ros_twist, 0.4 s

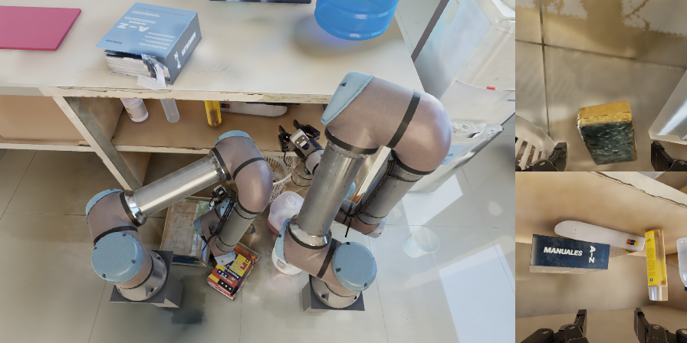R 460 -146 609, 88 45 -17, -46 89 0, 52. L 444 85 60, 56 10 -82, -17 99 0, 87. Camera -198 -49 1362, 53 0 -85, 3 -100 2

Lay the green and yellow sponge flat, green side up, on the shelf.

right_twist: {linear: {x: 0.000, y: 0.000, z: 0.000}, angular: {x: 0.00, y: 0.00, z: 0.00}}
right_gripper: {position: 0.052}
left_twist: {linear: {x: 0.032, y: 0.006, z: -0.086}, angular: {x: 0.01, y: -0.01, z: 0.08}}
left_gripper: {position: 0.088}
